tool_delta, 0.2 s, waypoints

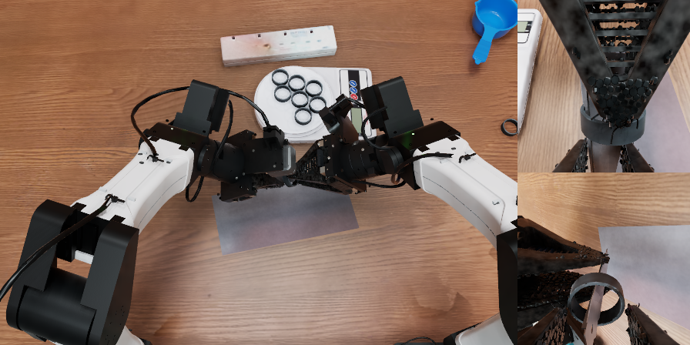R 49 791 271, -80 60 -2, 60 80 -1, 30. L 15 809 277, 72 70 2, 1 2 -100, 17. Camera 901, -1 94 33, 100 1 0

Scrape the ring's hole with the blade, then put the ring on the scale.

R501495499502500499470 L482509496499498497483
